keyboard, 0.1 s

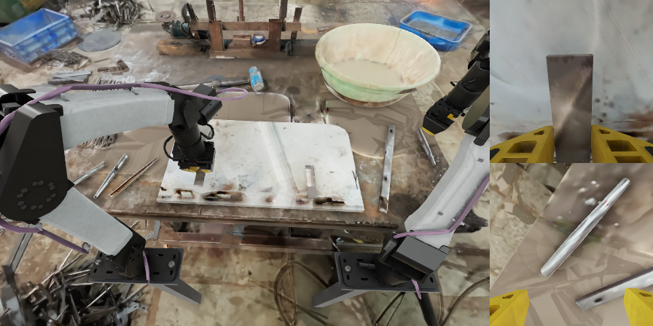R 530 518 484, 2 100 3, -81 3 -59, 68. L -136 539 361, 2 100 5, 100 -2 -7, 24. Camera 607, -3 82 57, 100 3 0

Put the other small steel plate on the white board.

R> d1 w1 e1 L> d1 f1 s1 x24
